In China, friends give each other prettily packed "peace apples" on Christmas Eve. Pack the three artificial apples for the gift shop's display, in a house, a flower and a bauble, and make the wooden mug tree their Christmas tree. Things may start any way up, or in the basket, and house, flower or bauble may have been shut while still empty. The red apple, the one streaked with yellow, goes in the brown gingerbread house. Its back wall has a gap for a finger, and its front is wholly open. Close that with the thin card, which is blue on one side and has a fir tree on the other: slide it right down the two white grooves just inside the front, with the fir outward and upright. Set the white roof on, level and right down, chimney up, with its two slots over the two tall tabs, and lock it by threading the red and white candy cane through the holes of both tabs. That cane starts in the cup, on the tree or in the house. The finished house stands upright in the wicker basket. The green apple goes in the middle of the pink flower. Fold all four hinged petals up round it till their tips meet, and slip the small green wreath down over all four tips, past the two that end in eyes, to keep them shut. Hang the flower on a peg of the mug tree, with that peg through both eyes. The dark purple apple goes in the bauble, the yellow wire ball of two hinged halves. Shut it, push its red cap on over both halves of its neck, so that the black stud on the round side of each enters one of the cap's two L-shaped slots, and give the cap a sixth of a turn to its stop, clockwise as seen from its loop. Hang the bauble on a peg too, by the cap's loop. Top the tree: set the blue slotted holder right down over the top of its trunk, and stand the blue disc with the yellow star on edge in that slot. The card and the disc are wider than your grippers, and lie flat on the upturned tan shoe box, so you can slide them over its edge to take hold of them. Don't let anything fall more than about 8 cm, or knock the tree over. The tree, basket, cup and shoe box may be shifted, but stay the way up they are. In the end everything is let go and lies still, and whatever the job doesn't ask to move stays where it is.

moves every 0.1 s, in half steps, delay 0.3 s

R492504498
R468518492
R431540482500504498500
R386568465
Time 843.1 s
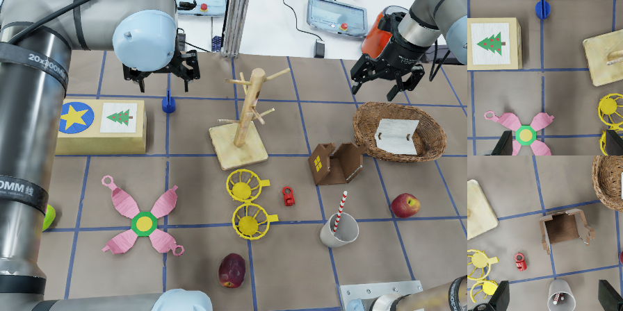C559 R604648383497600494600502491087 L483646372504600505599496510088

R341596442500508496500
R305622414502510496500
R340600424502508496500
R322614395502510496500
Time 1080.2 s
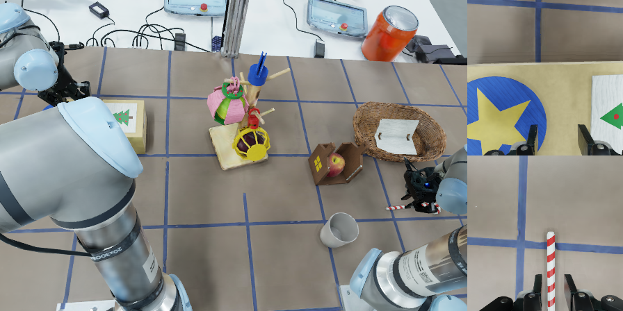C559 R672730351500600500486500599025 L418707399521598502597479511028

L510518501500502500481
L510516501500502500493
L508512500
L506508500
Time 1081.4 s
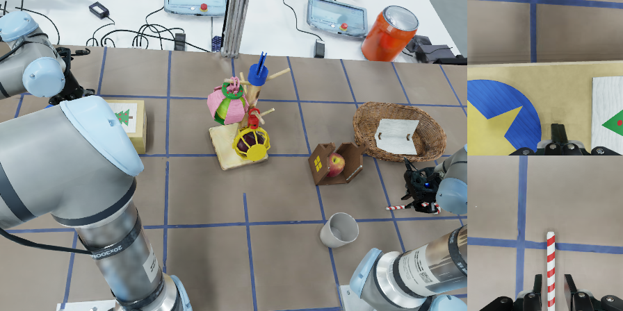C559 R672730351500600500486500599025 L420712399521598502597479510001

L500506500
L500506500
L498506500
L498506500
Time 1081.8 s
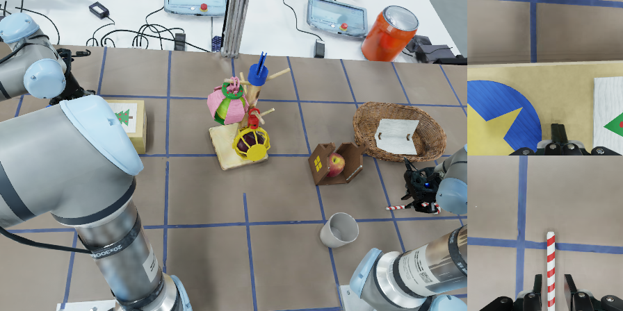C559 R672730351500600500486500599025 L420713399521598502597479510001

L498506500
L498506500
L498508500
L498506500
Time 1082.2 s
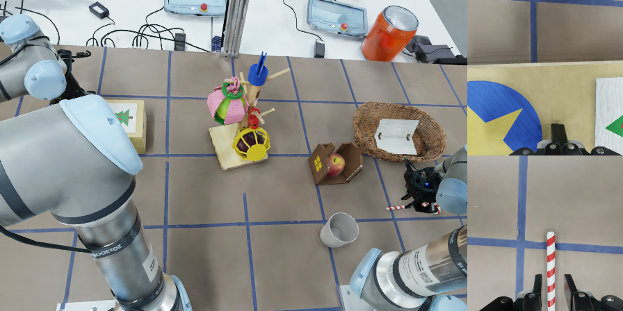C559 R672730351500600500486500599025 L420714399521598502597479510001

L500506500
L500504500
L500504500
L500504500
L500504500
L500504500
L500504500
L500504500
L500504500
L500504500
L500504500
L500504500
L500504500
L500504500
L492504500
L486504499
L478504497
L472504496
L466504496
L500500500
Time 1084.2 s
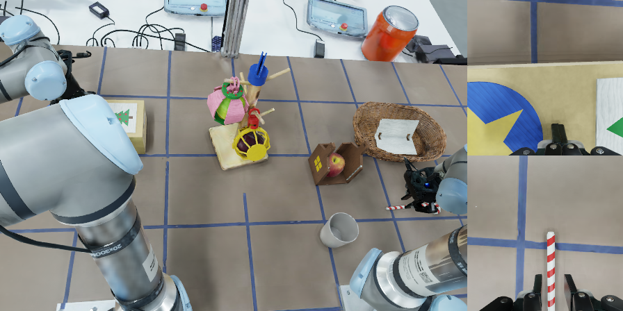C559 R672730351500600500486500599025 L420714399521598502597479509000

hold
hold
L514500501
L514500501
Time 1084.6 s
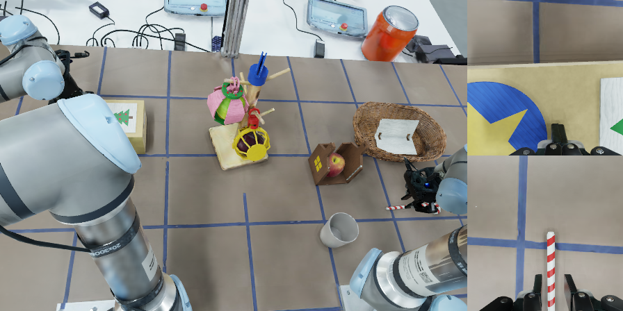C559 R672730351500600500486500599025 L419714399521598502597479509000

L514500501
L512500501
L508500500
L506500500
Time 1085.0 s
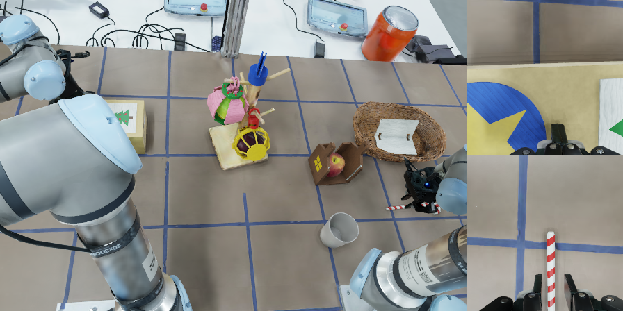C559 R672730351500600500486500599025 L419714399520598502597480510001

L506500500
L506498500500500498540
L506498498500500498540
L504498498500500498540
L502498498500500500540
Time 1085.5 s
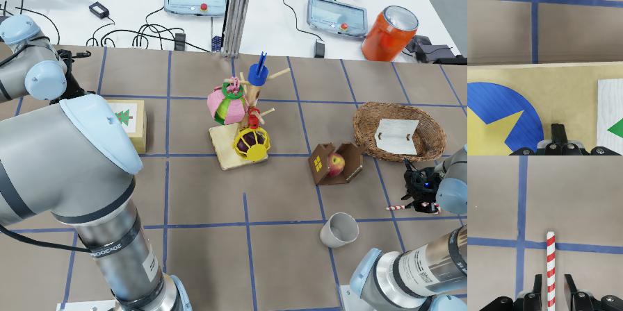C559 R672730351500600500486500599025 L420714399520598502597480510001

L500500500500500500540
L500500500500500500540
L498502500500500500527
L498502500500500500526
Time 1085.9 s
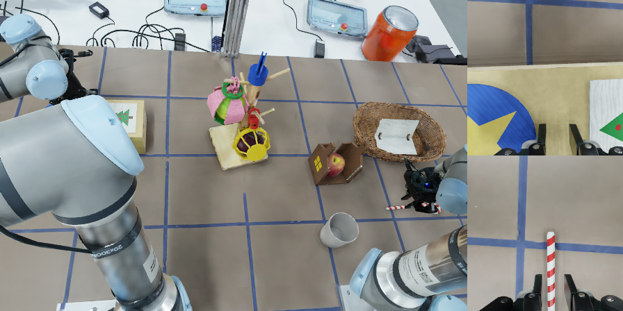C559 R672730351500600500486500599025 L421713400521598503597478509040

L496502500500500500520
L496500498500500500507
L496500498
hold
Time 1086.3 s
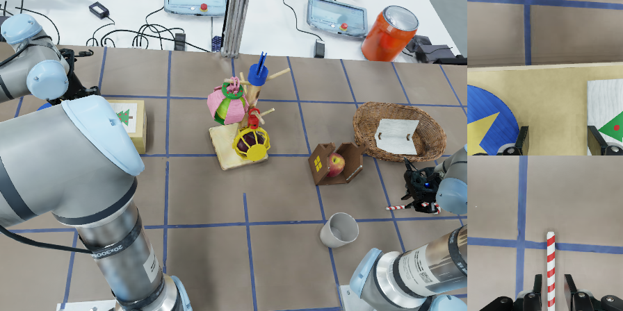C559 R672730351500600500486500599025 L422713400521598503597478509066

L496488498
L494476498498498498500
L494468498
L488462499498496492500
L482462501501496490500
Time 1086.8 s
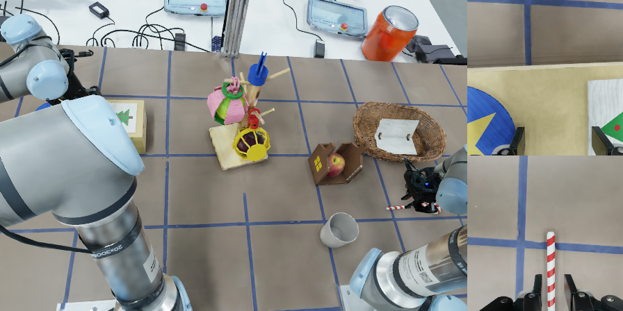C559 R672730351500600500486500599025 L421713399522598502597478509067

L474468500501498484500
L464472498503498480500
L458478498503498476500
L456482495504498474500
